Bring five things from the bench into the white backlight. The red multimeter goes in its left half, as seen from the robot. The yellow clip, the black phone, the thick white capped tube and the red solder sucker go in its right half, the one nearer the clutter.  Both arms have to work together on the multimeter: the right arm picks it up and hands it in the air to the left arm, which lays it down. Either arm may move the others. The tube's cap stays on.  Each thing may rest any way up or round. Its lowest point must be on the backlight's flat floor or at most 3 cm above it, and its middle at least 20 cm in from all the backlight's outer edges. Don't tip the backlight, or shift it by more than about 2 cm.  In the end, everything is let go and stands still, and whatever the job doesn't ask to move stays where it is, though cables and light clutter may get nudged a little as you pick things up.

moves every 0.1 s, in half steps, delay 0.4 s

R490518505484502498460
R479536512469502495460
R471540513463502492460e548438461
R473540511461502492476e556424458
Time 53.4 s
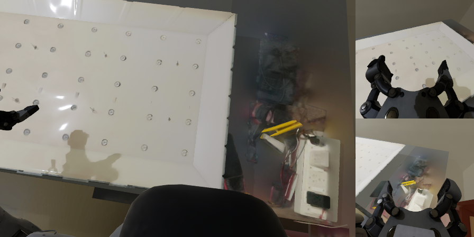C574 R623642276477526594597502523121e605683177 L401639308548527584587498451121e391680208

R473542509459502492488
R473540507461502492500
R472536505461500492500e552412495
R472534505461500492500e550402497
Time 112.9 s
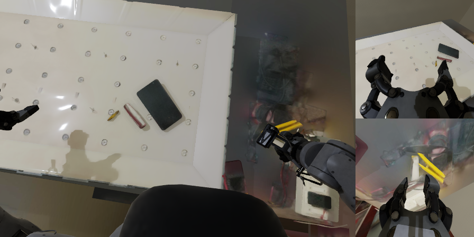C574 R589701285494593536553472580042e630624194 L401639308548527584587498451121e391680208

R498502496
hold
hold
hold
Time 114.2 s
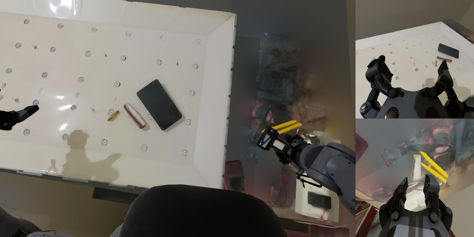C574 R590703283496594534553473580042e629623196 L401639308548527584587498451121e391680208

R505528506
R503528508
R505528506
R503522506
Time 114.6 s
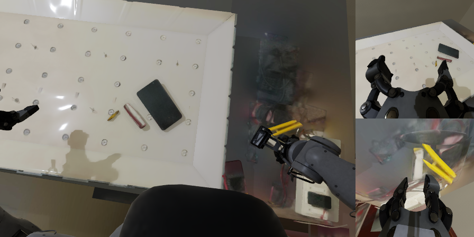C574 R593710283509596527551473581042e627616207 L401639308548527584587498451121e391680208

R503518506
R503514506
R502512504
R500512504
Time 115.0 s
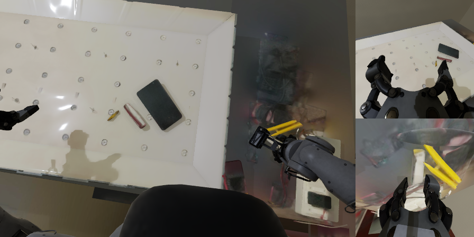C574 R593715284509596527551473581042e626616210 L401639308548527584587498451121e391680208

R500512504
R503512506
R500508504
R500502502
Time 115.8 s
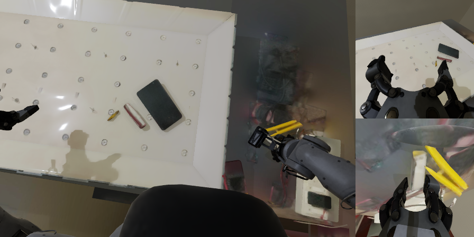C574 R594719285509596527551472581041e626616213 L401639308548527584587498451121e391680208

R500500500500502500465
R498500500500500500465
hold
hold
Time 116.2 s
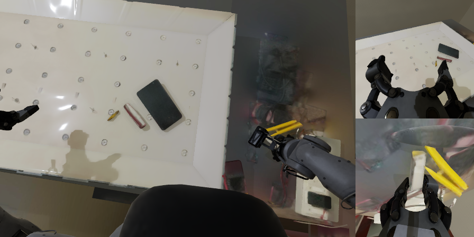C574 R594719285509596527551472581035e626616213 L401639308548527584587498451121e391680208

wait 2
R491490487
R483478474
R477464476
R474458481
R465440495
R459426508
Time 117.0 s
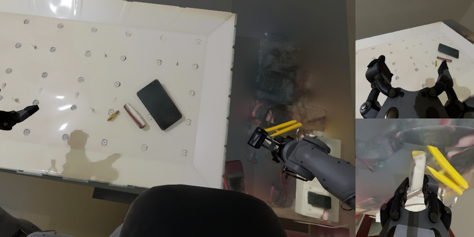C574 R592718282509596526551473582035e626616212 L401639308548527584587498451121e391680208

R458418520
R458420518
R475450515
R493480511
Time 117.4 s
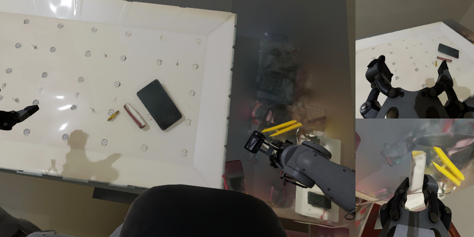C574 R586707280509596525552474581035e626614209 L401639308548527584587498451121e391680208

R500496504
hold
R500498502
R500498502
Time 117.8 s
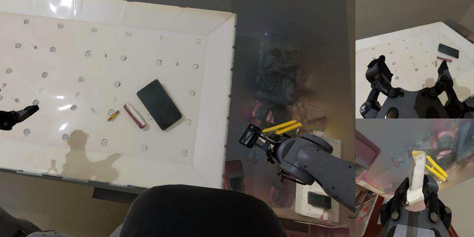C574 R580697282509596527551473581035e624608210 L401639308548527584587498451121e391680208

R502496502
R502498502
R500498504
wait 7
R489458507502504502490
R477418512502504504490
R469398527506504503490
R463402534506504503490
R452414543506504503490
R445424548506506501490
R442448546504504500490
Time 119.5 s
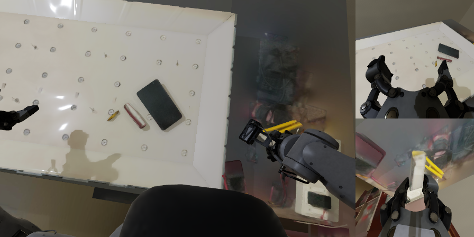C574 R576685284507596527555474580035e622604211 L401639308548527584587498451121e391680208

R444468546502502500490
R448478539502502502490
R448486541502502502490e452470543
R444496544502502502490e447474548
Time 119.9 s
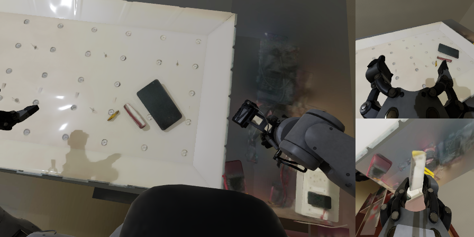C574 R565670292505595530559473576035e616596218 L401639308548527584587498451121e391680208

R448500543502504500490
R446504542
R442504544500502502490
R444506542
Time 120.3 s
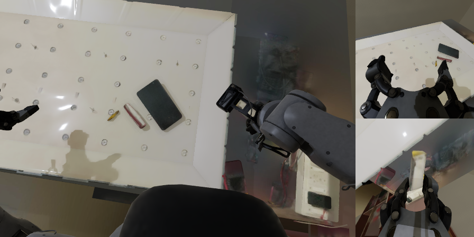C574 R554667301504595531561473575035e606590227 L401639308548527584587498451121e391680208

R444506542502502502490
R442508542502504502490
R444508540
R444508542500502502490
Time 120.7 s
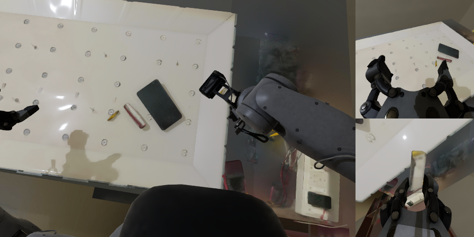C574 R543667309503595531563474573035e596589237 L401639308548527584587498451121e391680208

R442506544502502504490
R444506542
R444508540500504502490
R442508542
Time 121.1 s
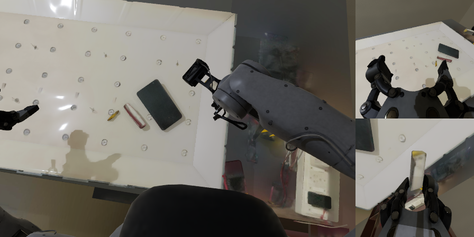C574 R532668318502595532565474572035e586590245 L401639308548527584587498451121e391680208

R444508540502502502490
R442508540502502502490
R442508542500504502490
R444506540500504502490
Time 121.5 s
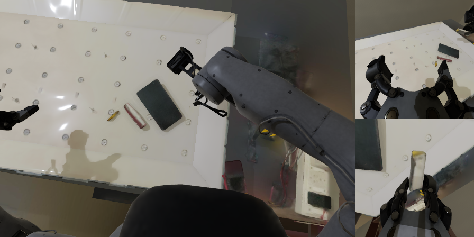C574 R521669327501594533567475570035e575593252 L401639308548527584587498451121e391680208

R444510540
R442514540502502502490
R444516538
R453534533500502502490
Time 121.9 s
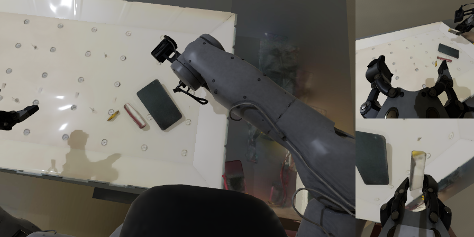C574 R509670336500594535569475568035e562599257 L401639308548527584587498451121e391680208

R463548530502504502490
R472550523502504502490
R481532514
R493530507
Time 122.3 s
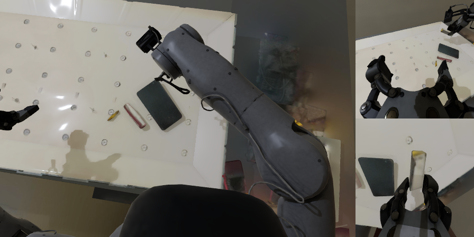C574 R498673344499593536571476566035e549607260 L401639308548527584587498451121e391680208

R499530506
R500530504
R500524504500502500490
R500520502
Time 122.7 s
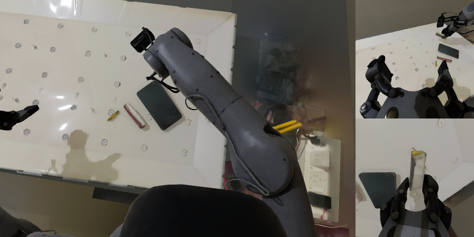C574 R494680347498593537572476565035e542615261 L401639308548527584587498451121e391680208

R502516502
R502514502
R504512504
R502512504
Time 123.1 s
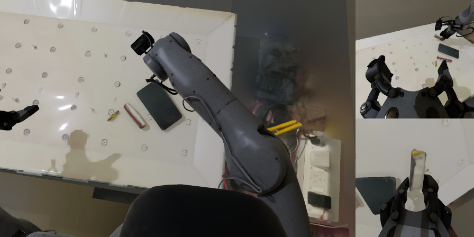C574 R493686347498593536573477564035e541618261 L401639308548527584587498451121e391680208

R502512504
R502510502
R504506502
R504502502
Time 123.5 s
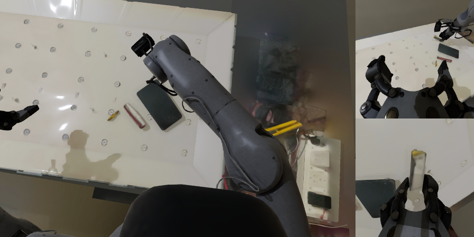C574 R493688348498593536573477564035e540619261 L401639308548527584587498451121e391680208

hold
hold
hold
hold
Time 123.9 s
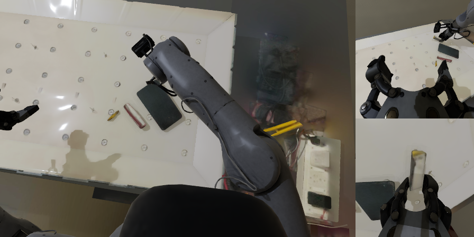C574 R493689348498593537573476564035e540620261 L401639308548527584587498451121e391680208

hold
hold
hold
R500500500500500500522
R500500500500500500522
R500500500500500500519
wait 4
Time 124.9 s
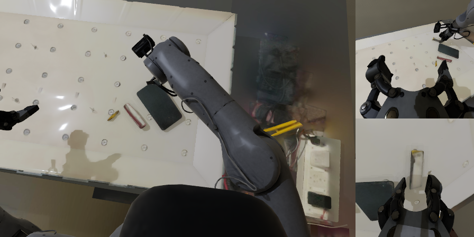C574 R493689348498593537573476564056e540620261 L401639308548527584587498451121e391680208

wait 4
R509458491496506500500
R516416482490510501500
R533402469488512501540
R546418453486512501540
R553450446488508501539
R553474446492508501520
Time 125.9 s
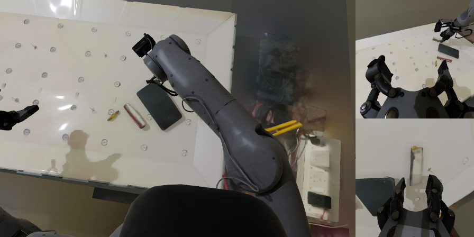C574 R495682345500595533575478563056e542616261 L401639308548527584587498451121e391680208

R551488445492506501509
R549488447492506501500
R549490447492506501500
R547492447490506501500
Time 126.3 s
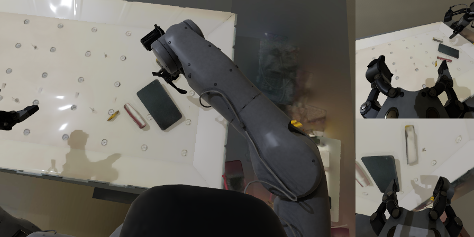C574 R505672335502597525580484558106e553605259 L401639308548527584587498451121e391680208

R549492447490506501500e548460473
R549490445492506501500e545458467
R555490448494508499500
R551492449492508499500
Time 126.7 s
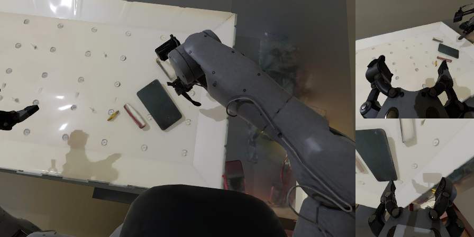C574 R515671324503598519582487556107e566597256 L401639308548527584587498451121e391680208

R551494447492508499500
R551494445492506501500
R551494445490506501500
R551492445490508501500e536470458
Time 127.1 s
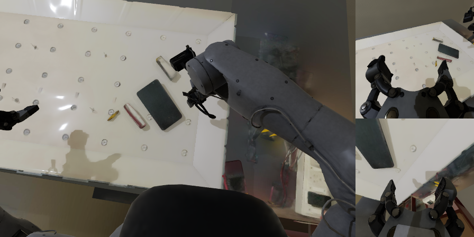C574 R524669313503599513585491552107e576591250 L401639308548527584587498451121e391680208

R549492447492508501500e532468457
R553492448494508499500
R551494447492508499500
R551494445490506499500
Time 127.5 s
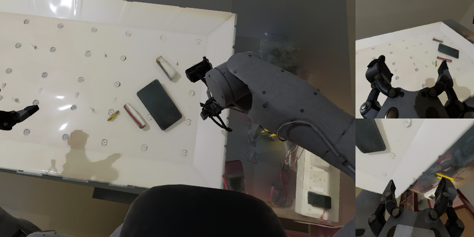C574 R534669302503600505587495549107e585588244 L401639308548527584587498451121e391680208

R549494445492506501500
R549494445492508501500e531480449
R549494445492508501500e525478447
R551496447494508499500
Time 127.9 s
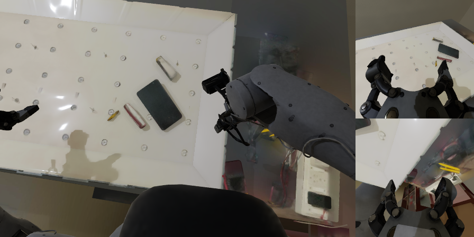C574 R544668291504600500589496545107e593584235 L401639308548527584587498451121e391680208

R548500443492508501500
R545502443492506501500
R543512445490508501500e519492454
R540520442490508501500e514490456
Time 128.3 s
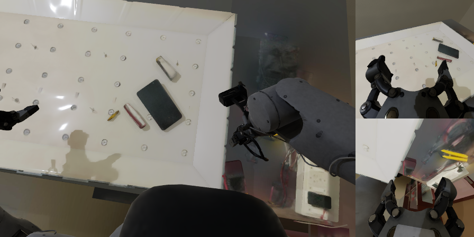C574 R554667280504600494591499541107e599582226 L401639308548527584587498451121e391680208

R539522444490508499500
R527534447490510499500
R519548450488510499500
R515552452488508501500
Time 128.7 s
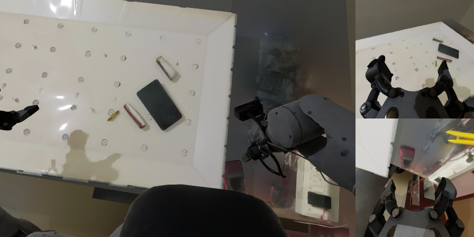C574 R562670268503599487593502536107e605582218 L401639308548527584587498451121e391680208

R508558459488508501500e499504508
R500564464490508501500e494504521
R500564464490506499500
R495568466488506499500
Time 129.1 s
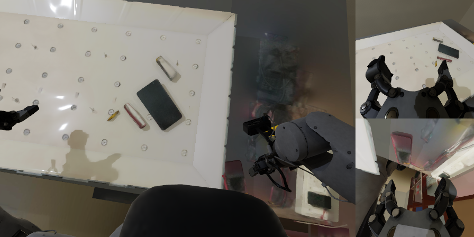C574 R567678259502598480595504530107e608583215 L401639308548527584587498451121e391680208

R493570471490506499500
R493564475490506499500
R496540480492504501500
R495534490
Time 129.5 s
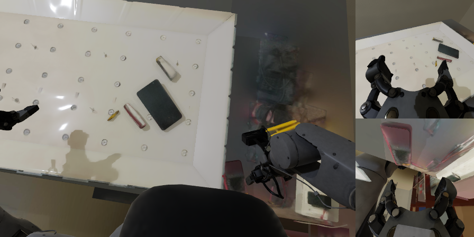C574 R567691253501597474597506524107e608586219 L401639308548527584587498451121e391680208

R494534497
R494532497
R496526498
R496520498
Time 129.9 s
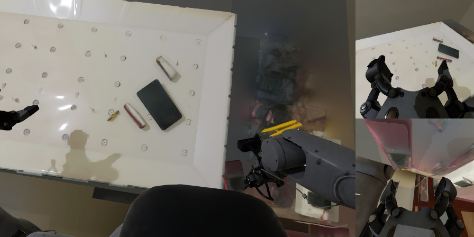C574 R565701250500596471597507521107e608590225 L401639308548527584587498451121e391680208

R496516498
R496514500
R498512502
R498510502
